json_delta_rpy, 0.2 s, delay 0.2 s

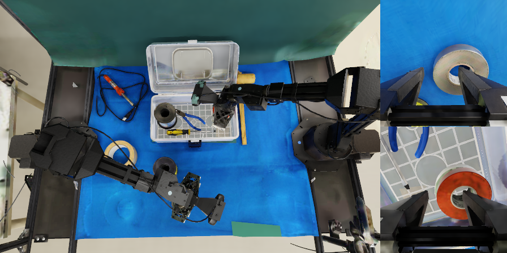R 116 -96 51, 3 11 -99, 95 -30 0, 43. L -180 32 29, -2 -1 -100, -93 37 1, 41. Camera -164 13 890, 27 0 -96, -1 -100 -1

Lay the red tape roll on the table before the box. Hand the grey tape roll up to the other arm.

{"right": {"position": {"x": -0.1, "y": 0.0, "z": -0.4}, "grip": 0.67}, "left": {"position": {"x": 0.0, "y": -0.6, "z": 0.6}, "rotation": {"roll": -0.1, "pitch": 0.1, "yaw": 0.0}, "grip": 0.67}}
